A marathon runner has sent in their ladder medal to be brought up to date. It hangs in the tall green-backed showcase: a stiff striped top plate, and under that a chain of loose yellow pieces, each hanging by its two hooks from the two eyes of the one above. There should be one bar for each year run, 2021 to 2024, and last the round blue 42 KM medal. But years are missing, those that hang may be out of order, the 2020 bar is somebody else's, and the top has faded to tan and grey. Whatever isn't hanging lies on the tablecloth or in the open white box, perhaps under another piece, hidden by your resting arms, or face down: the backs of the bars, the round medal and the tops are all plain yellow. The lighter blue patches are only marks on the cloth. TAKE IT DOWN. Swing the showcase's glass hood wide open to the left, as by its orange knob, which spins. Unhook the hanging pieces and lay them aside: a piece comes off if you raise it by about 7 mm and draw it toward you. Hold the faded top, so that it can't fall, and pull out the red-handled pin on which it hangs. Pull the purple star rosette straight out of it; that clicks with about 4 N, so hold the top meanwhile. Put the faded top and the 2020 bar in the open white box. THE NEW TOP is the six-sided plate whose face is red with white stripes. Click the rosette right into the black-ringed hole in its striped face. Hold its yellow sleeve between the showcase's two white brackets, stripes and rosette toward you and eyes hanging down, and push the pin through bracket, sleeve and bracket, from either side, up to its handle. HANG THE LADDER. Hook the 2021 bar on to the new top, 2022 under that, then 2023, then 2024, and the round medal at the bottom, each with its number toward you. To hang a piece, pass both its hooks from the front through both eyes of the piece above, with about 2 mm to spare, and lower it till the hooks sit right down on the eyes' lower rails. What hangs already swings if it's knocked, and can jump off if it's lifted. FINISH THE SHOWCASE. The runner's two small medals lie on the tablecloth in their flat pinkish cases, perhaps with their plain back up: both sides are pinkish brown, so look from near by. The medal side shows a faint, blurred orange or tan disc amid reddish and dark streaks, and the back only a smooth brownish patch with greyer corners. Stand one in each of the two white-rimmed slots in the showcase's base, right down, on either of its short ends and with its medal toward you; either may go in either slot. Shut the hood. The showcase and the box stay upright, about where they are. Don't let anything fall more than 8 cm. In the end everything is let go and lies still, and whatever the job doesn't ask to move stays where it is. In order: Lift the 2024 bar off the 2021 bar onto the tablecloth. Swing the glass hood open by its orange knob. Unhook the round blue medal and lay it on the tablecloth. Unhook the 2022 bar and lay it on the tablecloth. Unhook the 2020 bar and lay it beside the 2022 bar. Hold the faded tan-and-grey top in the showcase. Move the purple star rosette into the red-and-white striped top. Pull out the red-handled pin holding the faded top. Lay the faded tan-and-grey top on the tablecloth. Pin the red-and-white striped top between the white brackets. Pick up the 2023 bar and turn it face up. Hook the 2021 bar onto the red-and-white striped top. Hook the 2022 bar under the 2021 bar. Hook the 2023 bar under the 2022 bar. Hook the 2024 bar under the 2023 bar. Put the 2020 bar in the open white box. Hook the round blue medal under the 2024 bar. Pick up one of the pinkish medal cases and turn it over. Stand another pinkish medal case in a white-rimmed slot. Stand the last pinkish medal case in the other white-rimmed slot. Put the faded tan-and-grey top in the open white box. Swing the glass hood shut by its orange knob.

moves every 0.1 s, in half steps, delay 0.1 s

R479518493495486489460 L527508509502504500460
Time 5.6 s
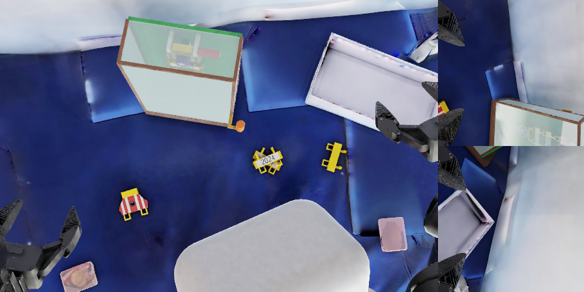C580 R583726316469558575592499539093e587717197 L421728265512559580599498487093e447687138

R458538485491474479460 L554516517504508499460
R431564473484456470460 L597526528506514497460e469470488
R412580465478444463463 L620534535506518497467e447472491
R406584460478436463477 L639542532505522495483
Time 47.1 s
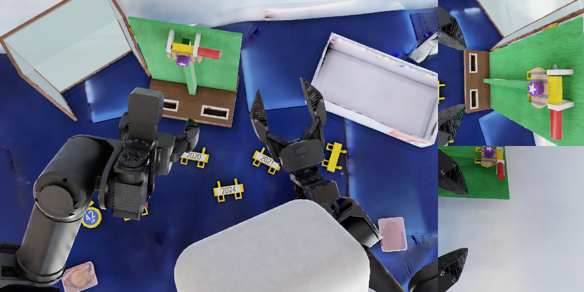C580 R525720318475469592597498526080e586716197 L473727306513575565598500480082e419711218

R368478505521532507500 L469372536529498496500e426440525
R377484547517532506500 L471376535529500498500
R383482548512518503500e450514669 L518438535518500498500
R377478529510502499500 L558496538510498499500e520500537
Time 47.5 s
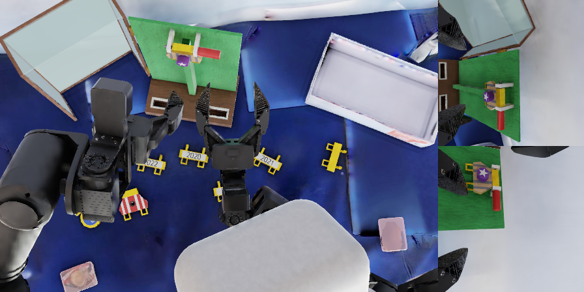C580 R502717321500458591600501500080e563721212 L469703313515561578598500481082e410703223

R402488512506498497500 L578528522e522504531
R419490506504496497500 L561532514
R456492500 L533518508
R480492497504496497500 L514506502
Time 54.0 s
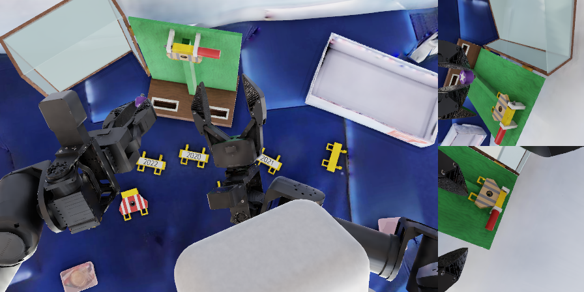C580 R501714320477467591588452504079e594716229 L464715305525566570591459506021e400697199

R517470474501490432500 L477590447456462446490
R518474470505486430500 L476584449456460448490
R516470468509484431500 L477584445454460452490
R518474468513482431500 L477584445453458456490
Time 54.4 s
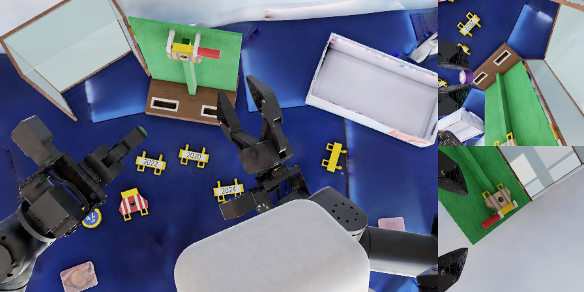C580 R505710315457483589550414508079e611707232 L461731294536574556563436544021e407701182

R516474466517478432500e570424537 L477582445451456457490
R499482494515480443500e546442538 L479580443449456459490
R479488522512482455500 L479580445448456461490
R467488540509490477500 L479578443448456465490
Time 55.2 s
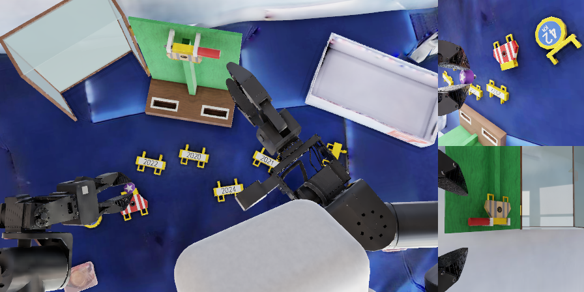C580 R501705319439501579499400500079e619695247 L451763271552582524486480597021e418704169

L492540471470476486490e489496505
L498518486485488492490e484490502
L497508492
L501502496
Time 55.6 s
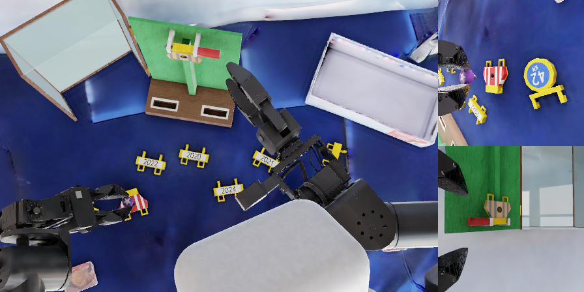C580 R501705319439501579499400500079e619695247 L450769266556581517472499596021e418704170

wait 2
L500524498504498502490
L500548498509496505490
L505548493
L505534493
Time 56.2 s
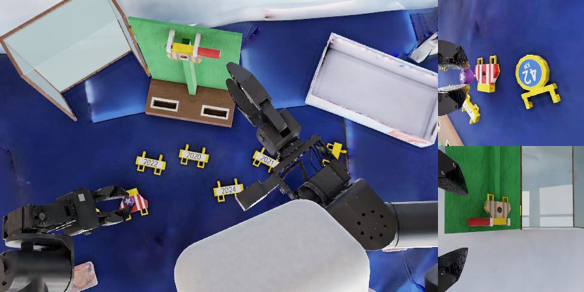C580 R501705319438501579499400500079e619695247 L449775266554582521470495595021e419704168

L502514500
L502504500
hold
hold
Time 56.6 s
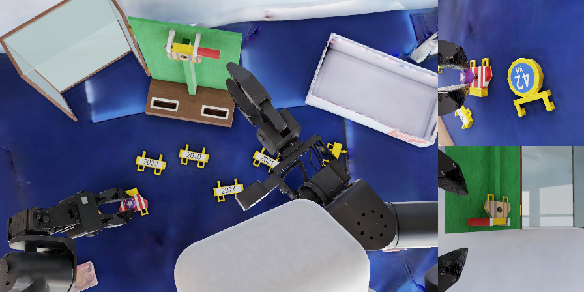C580 R501705319438501579499400500079e619695247 L450778265554582521470495595021e419704168

L504500502
L504500502
L504500502
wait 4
L500504502
L500506502
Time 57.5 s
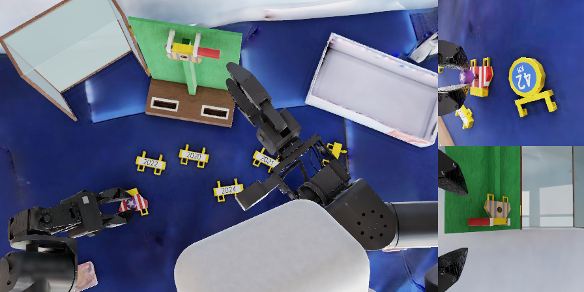C580 R501705319438501579499400500079e619695247 L450778266554581521470495595021e420705168

L500510500
L500510500
L500510500
L500510500502498500490
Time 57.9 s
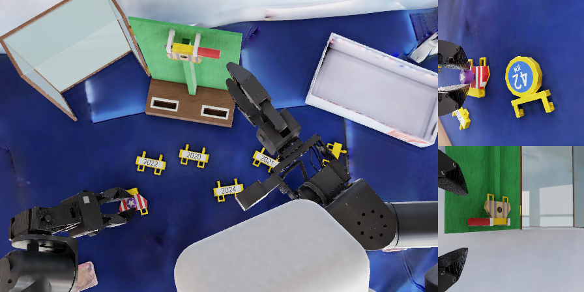C580 R501705319438501579499400500079e619695247 L450780266554581521470495595021e420705169

L500506500
L501504496
hold
hold
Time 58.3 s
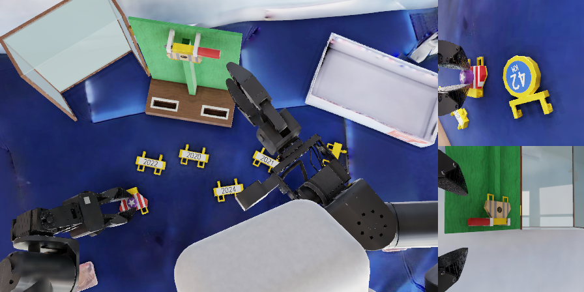C580 R501705319438501579499400500079e619695247 L450781266554581522469494595021e420705169

L500500498500500500540
L500500498500500500540
L498500498500500500540
L498500500500502500536
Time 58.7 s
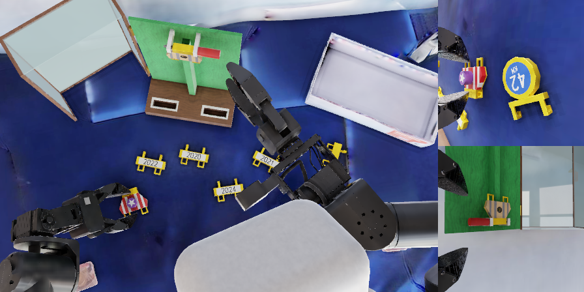C580 R501705319438501579499400500079e619695247 L450781266554581522469495595052e420705168

L500500500500500500523
L500500500500500500514
L500500500500500500505
hold
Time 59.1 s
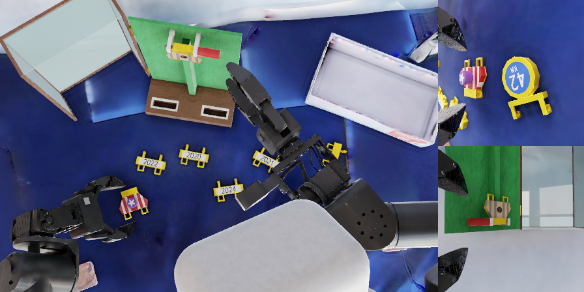C580 R501705319438501579499400500079e619695247 L450781266554581522469494595081e420705168

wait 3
L500472500
L500444500
L507422523524512505500
L517418542545522508500
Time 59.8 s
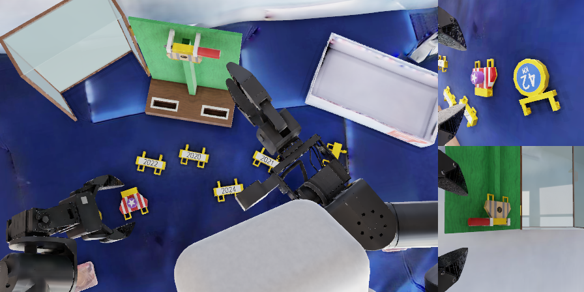C580 R501705319438501579499400500079e619695247 L450774267554581524471492595081e420704167

L520436547557528511500
L520456551561528514500
L520466549560526518500
L518466549562526520500
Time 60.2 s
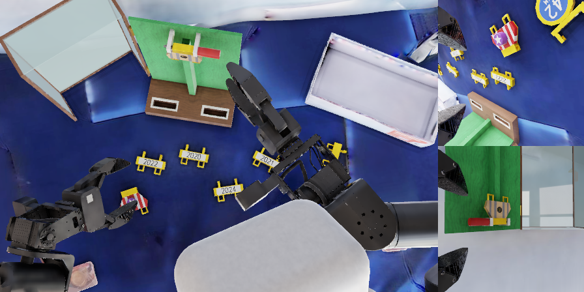C580 R501705319438501579499400500079e619695247 L455761278554570546492450586081e418701164

L520464547561524524500
L516464546561520526500
L520456547561518528500
L516456546560514532500
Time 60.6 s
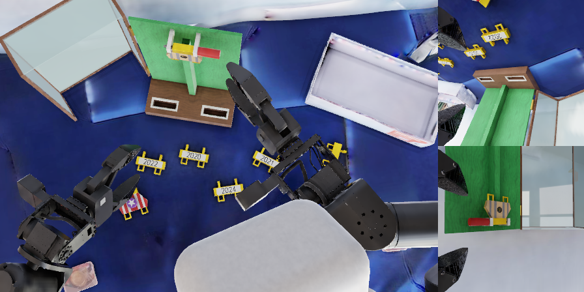C580 R501705319438501579499400500079e619695247 L459753288552553567517417553081e419701164

L518448549560510534500
L518448547560508536500
L519446545560504538500
L519446541558502538500
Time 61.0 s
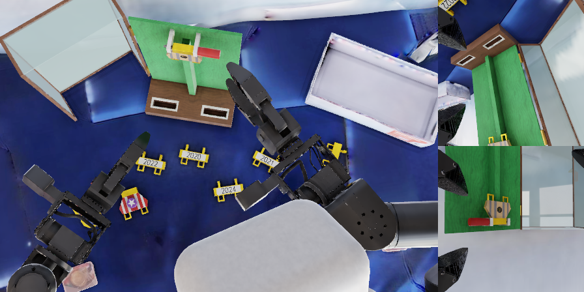C580 R501705319438501579499400500079e619695247 L461743298545533583545411510081e425704163

L522444537555498539500
L520448535553494541500e559522495
L520446533553490541500e560522502
L516448532551486543500
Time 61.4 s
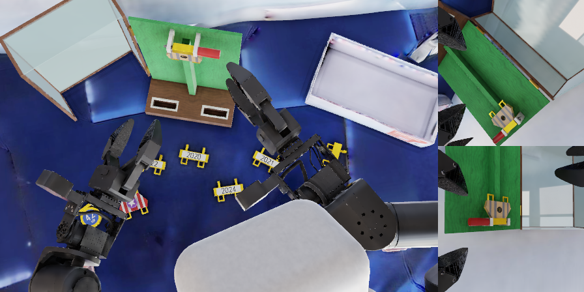C580 R501705319438501579499400500079e619695247 L464732307536509593572434478081e435708162

L519450529549482545500
L515452528547480544500
L519454529545476544500e524528545
L520454531543474544500e513530558
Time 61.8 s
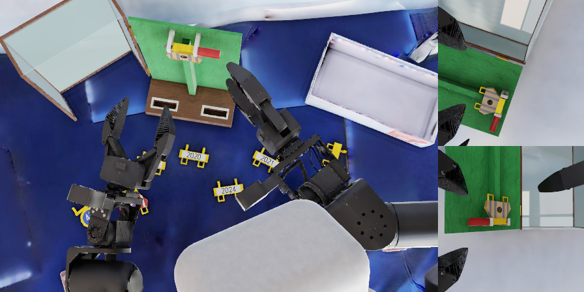C580 R501705319438501579499400500079e619695247 L466721313523484596593474473081e446713167

L556470533530484532500
L576482540518488518500
L574490534509494505500e516518548
L563494524e493512541
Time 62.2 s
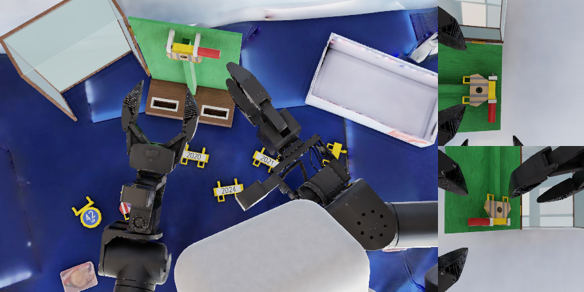C580 R501705319438501579499400500079e619695247 L476715319516470594598498483081e451718177

L539498511
L516498504
hold
hold
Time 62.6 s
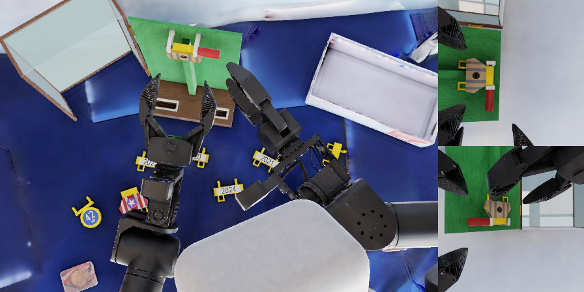C580 R501705319438501579499400500079e619695247 L483714321516469594598498482081e451720182

hold
R484498518500500500460 L503496523500500502500
R469498536500500500460 L506488545499500504500
R469494540500500500460 L506480547e472508547
R475496535500500500473 L507482537e462504546
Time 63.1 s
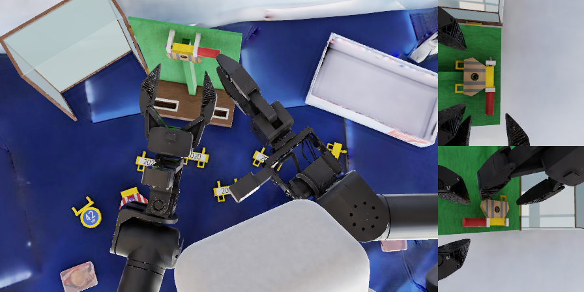C580 R497705323438501579499400501048e616696249 L483713327516470594599499483081e450721185

R486496518502500500486 L510492519
R495498505502500500493 L507496505
hold
hold
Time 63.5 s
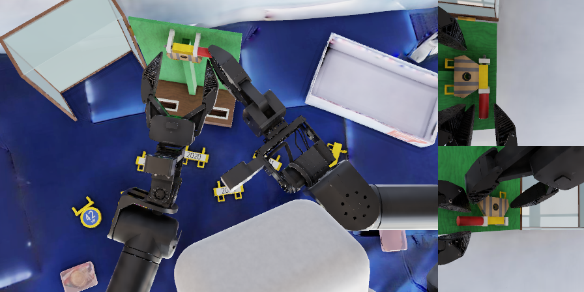C580 R495705327438500579499400500029e613697252 L484712331517469594598500482081e446721191

hold
hold
R498500500498500500478 L500500500500500500473
R498500500498500500478 L500500500500500500473
R500500500500500500485 L500500500500500500478
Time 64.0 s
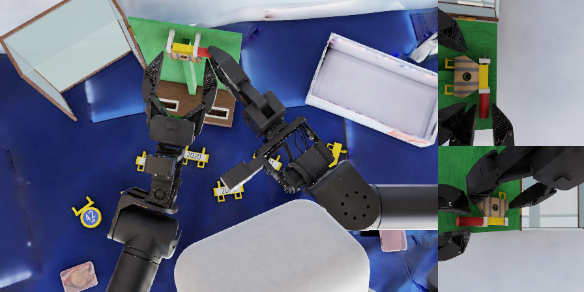C580 R495705327438501579499400500018e613697252 L484712331517469594598500482071e446721191

R500500500500500500492 L502500500500500500490
R500500500500500500492 L502500500500500500490
R500500500500500500492 L502500500500500500490
R504500499 L502498500
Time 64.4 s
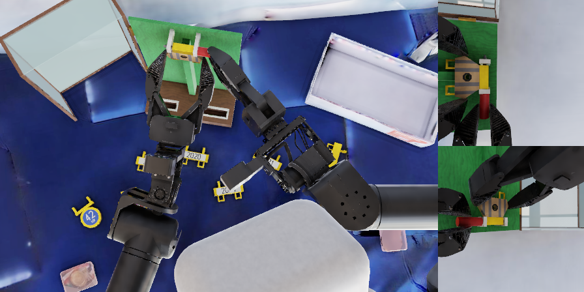C580 R495705327438501579499400500015e613697252 L484712331517469594598500482066e446721191

R508498499
R514498498 Le468496510
R517500496 Le460496515
R519500496
R519500496
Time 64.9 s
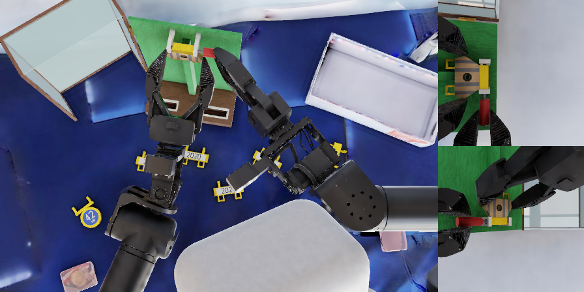C580 R497705326438501579499400500015e616696251 L484712331516470594598500483066e442721192

R519498496
R519498496 Le468494512
R519500496 Le464494516
R519500496
